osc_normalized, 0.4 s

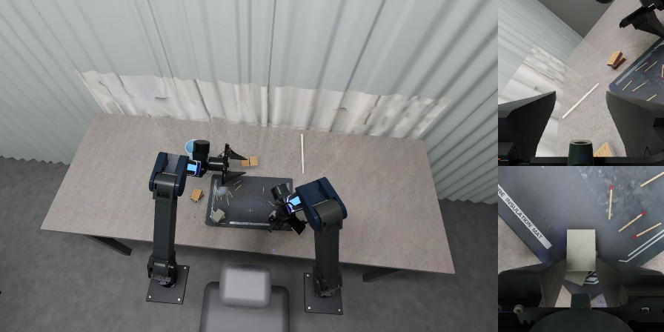R 273 -120 34, 12 9 -99, 79 -61 4, 34. L 432 37 178, 7 -98 -17, -64 8 -77, 57. Camera -100 -21 1161, 48 3 -88, 6 -100 0

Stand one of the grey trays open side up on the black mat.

[0.000, 0.000, 0.000, 0.000, 0.000, 0.000, 0.38, 0.000, 0.000, 0.000, 0.000, 0.000, 0.000, -0.36]
